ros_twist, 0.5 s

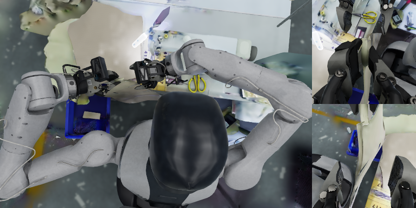R 265 165 716, -31 83 -47, 94 35 0, 71. L 240 221 767, 34 -75 -56, -91 -41 0, 8. Camera 121 60 1516, 7 2 -100, 14 -99 -1

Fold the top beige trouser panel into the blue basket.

right_twist: {linear: {x: -0.013, y: 0.037, z: -0.018}, angular: {x: 0.00, y: -0.01, z: -0.01}}
right_gripper: {position: 0.027}
left_twist: {linear: {x: 0.000, y: 0.000, z: 0.000}, angular: {x: 0.00, y: 0.00, z: 0.00}}
left_gripper: {position: 0.000}
